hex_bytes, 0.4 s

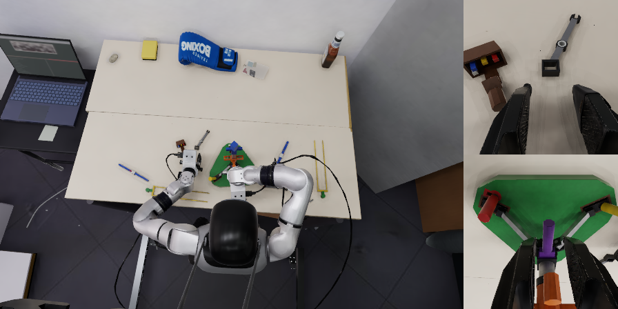R 26 970 256, -2 97 24, -100 0 -10, 23. L -141 1048 369, 8 52 85, 100 0 -10, 34. Camera 1079, 1 94 33, 100 -1 0

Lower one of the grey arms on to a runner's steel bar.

800800800800800800B6580B8089447F38047FB959
